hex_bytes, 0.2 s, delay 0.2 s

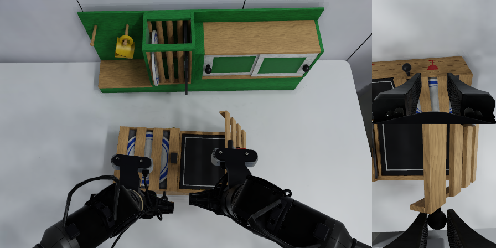R 84 610 63, -4 99 17, 100 5 -4, 18. L -108 661 61, -1 99 14, -99 -2 10, 35. Camera 799, 0 94 35, 100 0 0

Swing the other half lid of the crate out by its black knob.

7D9A178D17E67F27FCE027FB7EF9317F87FA7F7A78
